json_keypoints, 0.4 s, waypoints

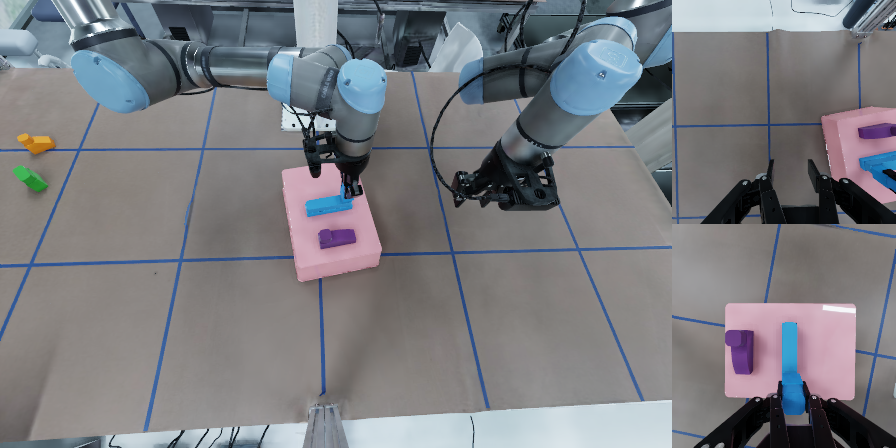R 488 64 184, 0 1 -100, -99 -17 -1, 31. L 580 318 273, 0 -1 -100, -2 -100 1, 54. Camera 861 -12 789, -42 6 -91, 5 100 5
{"right": {"points": [487.4, 63.2, 303.6, 513.1, 68.5, 183.8, 462.7, 59.8, 183.5]}, "left": {"points": [579.8, 318.7, 392.9, 579.3, 281.2, 273.1, 580.4, 355.0, 272.7]}}

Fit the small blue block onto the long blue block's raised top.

{"right": {"points": [488.0, 60.3, 290.0, 498.8, 62.2, 170.1, 479.1, 58.8, 169.9]}, "left": {"points": [580.6, 318.3, 393.4, 580.2, 281.2, 273.3, 581.3, 355.5, 273.4]}}
